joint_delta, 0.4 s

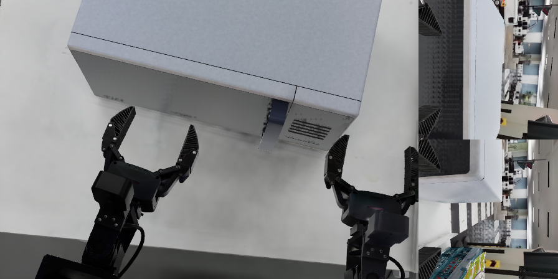R joints 28 -1 6 -106 0 -13 -11, 421 -223 204, 99 -10 -10, -10 -100 -1, 99. L joints 33 6 -8 -126 2 9 -5, 410 135 246, 95 -25 -21, -24 -97 4, 94. Camera 141 35 1174, 25 2 -97, 9 -100 0

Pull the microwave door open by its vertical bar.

L481507363430460668634489
